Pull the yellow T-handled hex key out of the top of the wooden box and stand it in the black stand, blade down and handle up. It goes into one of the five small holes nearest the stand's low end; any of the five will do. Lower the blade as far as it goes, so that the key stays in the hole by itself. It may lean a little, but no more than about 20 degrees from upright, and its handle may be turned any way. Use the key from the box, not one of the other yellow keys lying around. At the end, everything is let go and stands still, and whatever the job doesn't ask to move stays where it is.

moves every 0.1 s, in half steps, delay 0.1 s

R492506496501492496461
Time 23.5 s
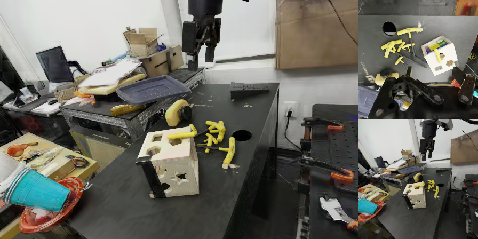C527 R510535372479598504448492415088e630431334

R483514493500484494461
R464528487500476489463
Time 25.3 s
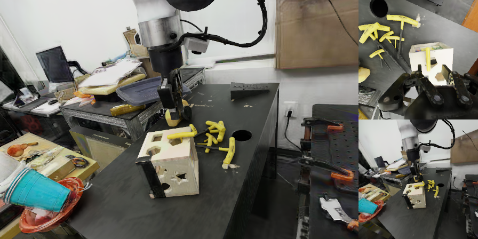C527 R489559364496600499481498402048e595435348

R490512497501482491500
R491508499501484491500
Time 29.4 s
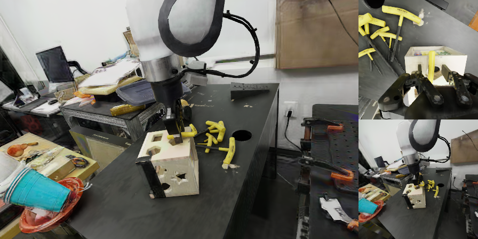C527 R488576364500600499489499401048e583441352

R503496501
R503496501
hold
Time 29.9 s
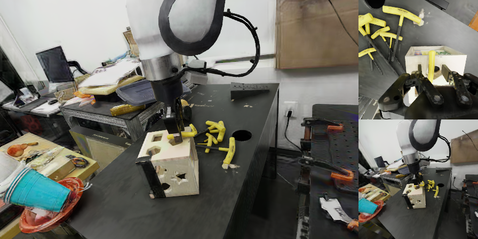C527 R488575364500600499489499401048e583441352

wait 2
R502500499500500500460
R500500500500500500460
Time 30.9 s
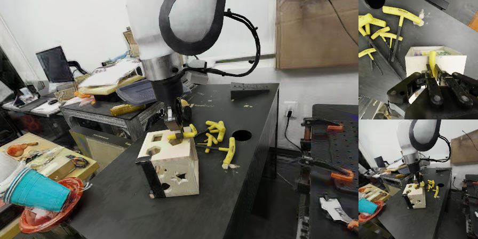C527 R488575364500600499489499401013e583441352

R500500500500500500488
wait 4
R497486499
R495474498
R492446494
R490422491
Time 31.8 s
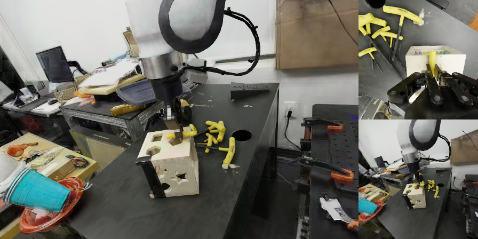C527 R487574364499600500489500401013e584440352

R490388491
R490364489
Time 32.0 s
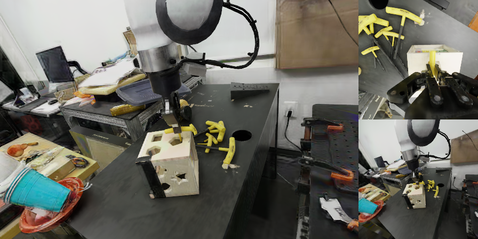C527 R487567364500600501490501401013e588438350

R493348487
R495342487
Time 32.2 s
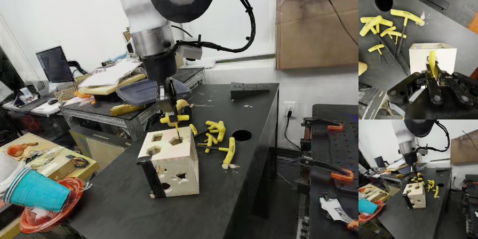C527 R486556365500600502489502401013e593436348

R518364515495498498490
R539388544493496498490
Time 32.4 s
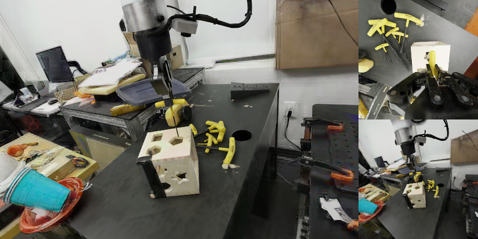C527 R487544365499600503488503401013e598434346

R552436564493496498490
R557472578491496499490
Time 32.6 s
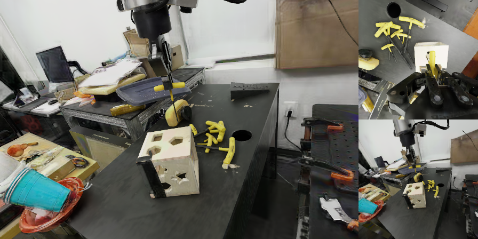C527 R489538368500600503488503401013e602433345

R559500577491496499490
R544510548491496499490
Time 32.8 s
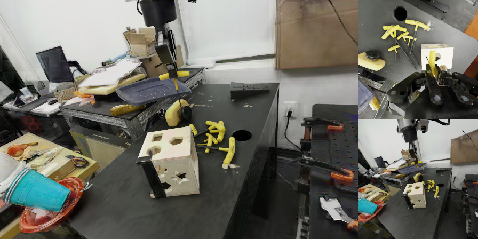C527 R494535375500600503488503401013e605432345

R543512544493494498490
R542510547494492500490
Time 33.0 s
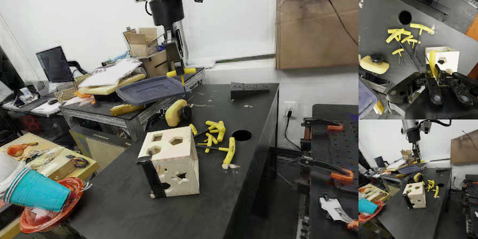C527 R498536381501600502487502401013e607432345

R548510557494490500490
R537506546494492502490
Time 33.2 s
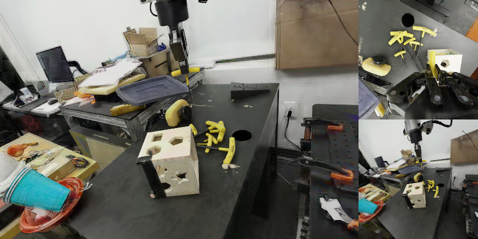C527 R502537385502600502489502401013e608432346

R539508550494492502490
R540508554495492504490
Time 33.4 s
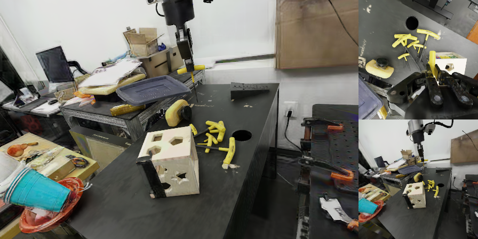C527 R505537389502600502489502401013e609432346

R546510564495492504490
R533508552496492506490
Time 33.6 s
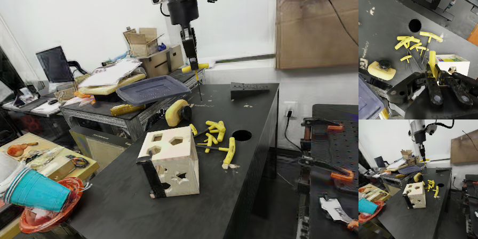C527 R509538394503600501491502400013e610431346

R534508554496492506490
R535508558496490506490
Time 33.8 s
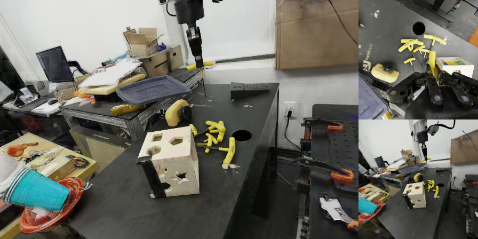C527 R512538398503600501491501400013e611431346

R540510566496490506490
R529508553498492505490
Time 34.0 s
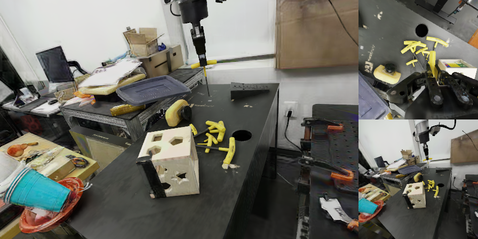C527 R515539402503600501492501400013e612431347

R532510555498492505490
R533510558498490505490
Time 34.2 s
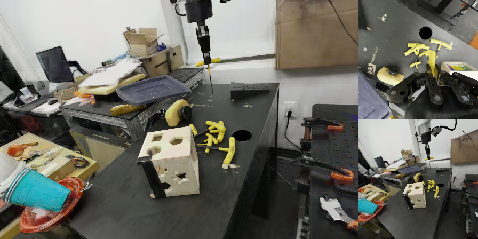C527 R519540407503600500493500400013e613431347

R542510570498490505490
R531508557498492505490
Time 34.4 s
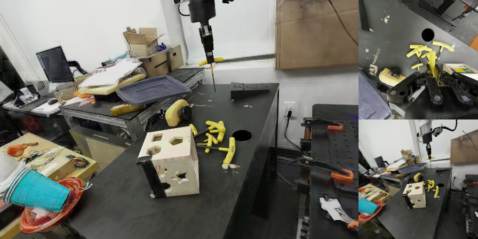C527 R523540412503600500495500400013e613431348

R532508561500490506490
R533510565500490506490
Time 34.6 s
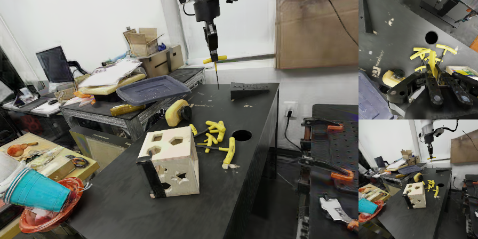C527 R526541416503600500495500400013e614431348

R540512573499490504490
R531512559499490504490
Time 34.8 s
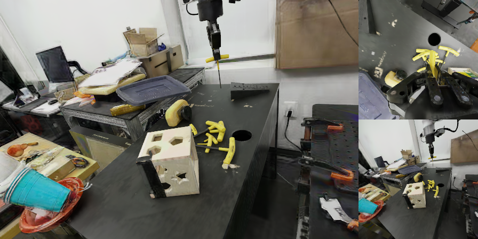C527 R530541421502600499497500400013e614431349

R531512565499490504490
R531516570501490504490
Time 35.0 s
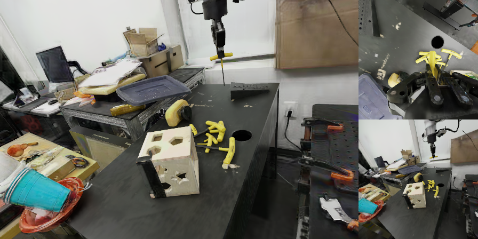C527 R534541425502600499498499400013e615431350

R537518580501490502490
R528516567501490502490
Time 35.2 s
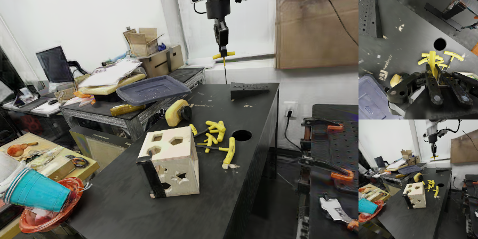C527 R536542428501600499499499400013e615431350

R528516573501490502490
R528514579501490502490
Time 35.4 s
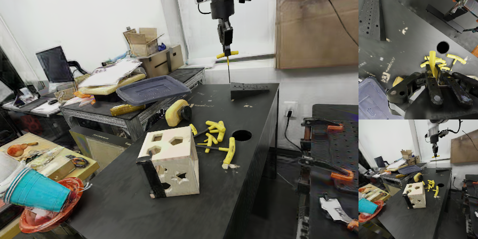C527 R541543433501600499500499400013e615432351

R534514592501490502490
R523512577501490502490
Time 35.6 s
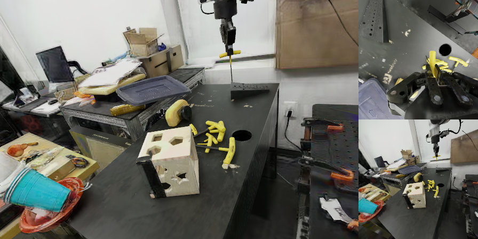C527 R544544438501600499502499400013e614432353

R524512581501490502490
R525514584501490502490
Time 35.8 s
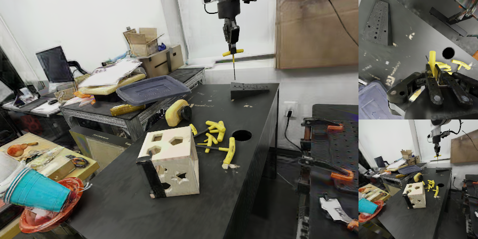C527 R547544441502600500503499400013e614432354

R531514593499490503490
R521512579499492503490
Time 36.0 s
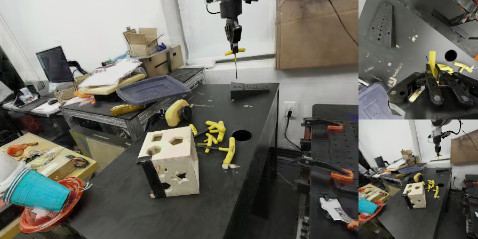C527 R551545447502600500505500400013e613432356

R522514581499492504490
R523514583499490504490
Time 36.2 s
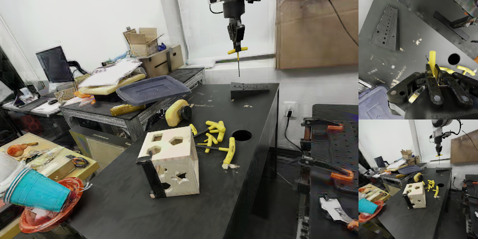C527 R554545451502600500505500400013e612433357

R531516593499490504490
R521514577499492504490
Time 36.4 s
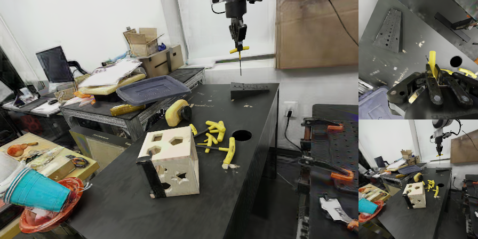C527 R558546456502600500507500400013e611433360

R522516581499492504490
R523518585499490504490
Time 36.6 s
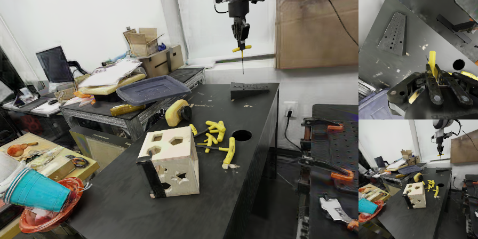C527 R561546460502600500508500400013e610434361

R531518595499490504490
R522516581499492504490
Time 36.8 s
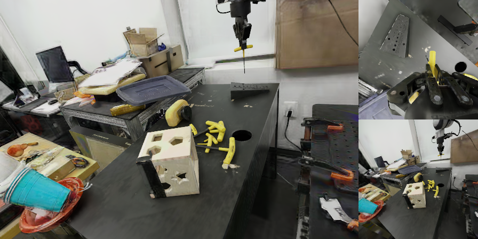C527 R564547465502600500510500400013e609435364

R525522582499492503490
R525530584497492503490
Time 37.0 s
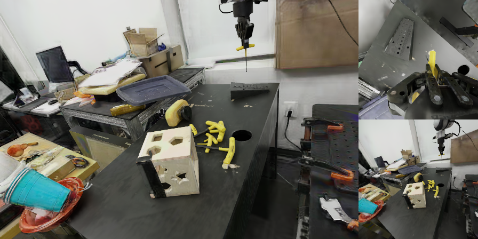C527 R567548469502600500510500401013e608436366

R531534593497490503490
R523530577497492503490
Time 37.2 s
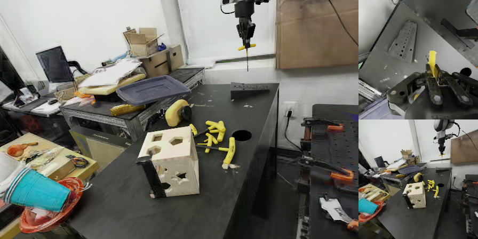C527 R571549474502600500512500401013e606437370

R523538579497492503490
R523544577498492505490
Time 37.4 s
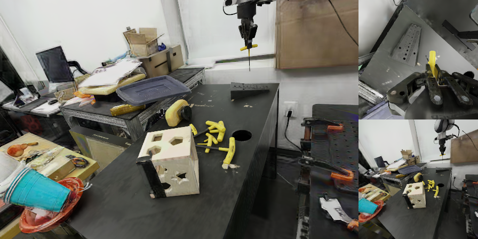C527 R573551478502600500512500401013e605439372

R523546577499492504490
R518542570499492504490
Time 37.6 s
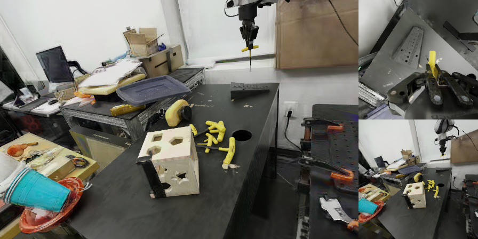C527 R576553481502600500513499401013e604440375

R512540566499492504490
R506536559499492504490
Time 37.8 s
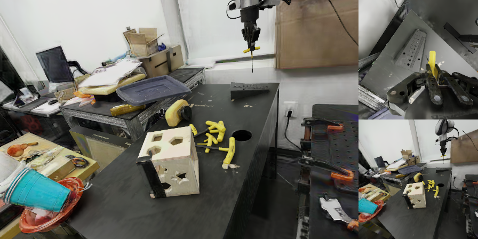C527 R579556485503600499514499401013e603442378

R505534556502492506490
R503532550502492506490
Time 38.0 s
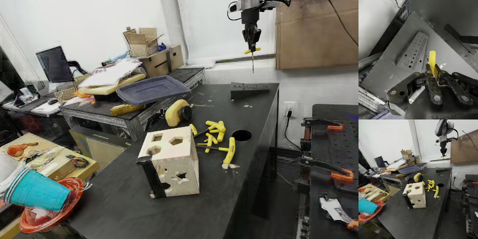C527 R580557487503600499515499401013e602444380

R501530546502494506490
R497524539500494506490
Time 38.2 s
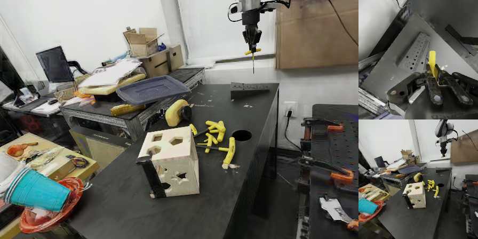C527 R582559489503600499516499401013e601445382

R494522538500496506490
R494522538500496506490
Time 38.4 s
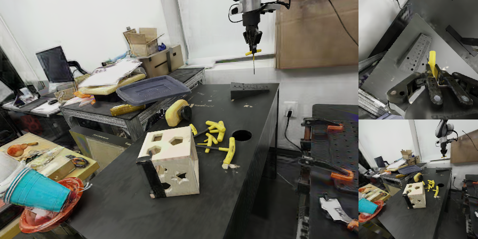C527 R582560490503600499516499401013e601446383

R496524537500496506490
R498526537500496506490
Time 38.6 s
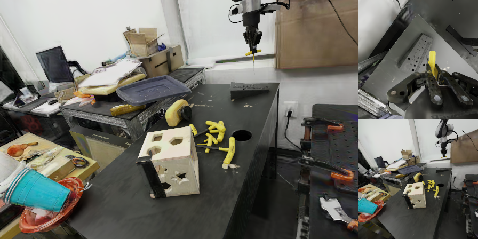C527 R582561491503600499516499401013e601446384

R494522532500496506490
R491518529500496506490
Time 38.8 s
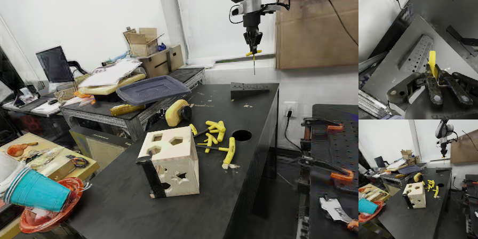C527 R583561492503600499516499401013e601447385

R488516525500496506490
R487514524500496506490
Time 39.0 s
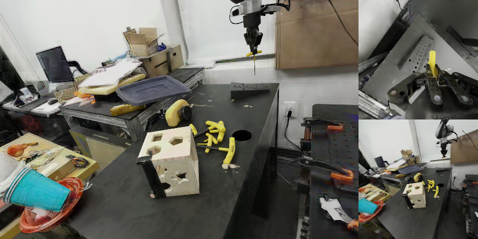C527 R584562492503600499516498401013e601447385

R487514524500496506490
R487514524500496506490
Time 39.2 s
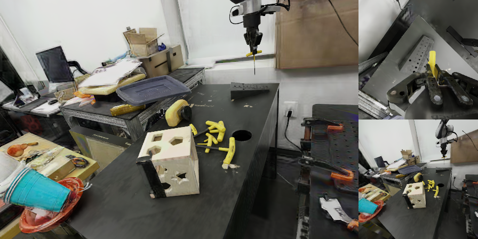C527 R583562493503600499516499401013e600447386

R490512520500496506490
R493510515
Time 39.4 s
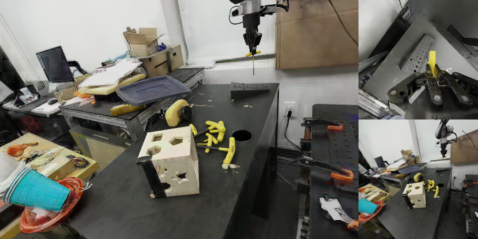C527 R582563494501600499517499401013e600448387

R496506508
R497500503
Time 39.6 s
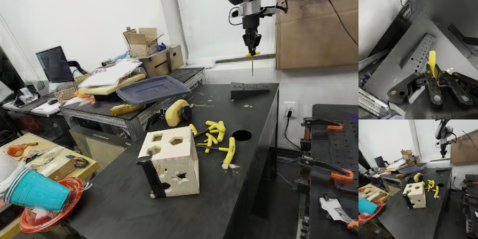C527 R582564495501600499518499402013e600449388

hold
R499496498
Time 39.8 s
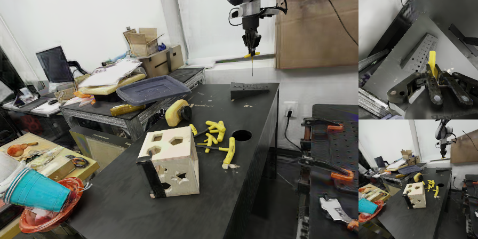C527 R582564496500600499518499402013e600450388

R501496496
R501498496
